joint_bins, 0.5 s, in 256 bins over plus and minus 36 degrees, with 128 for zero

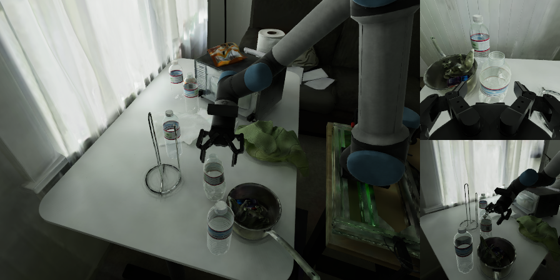R joints -196 -70 122 -104 -39 -135, 443 208 128, -16 85 -50, 98 18 -1, 85. Camera 288 693 682, 26 -69 -67, -94 -35 0

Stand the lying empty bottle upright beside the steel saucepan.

125 118 122 147 126 124 254
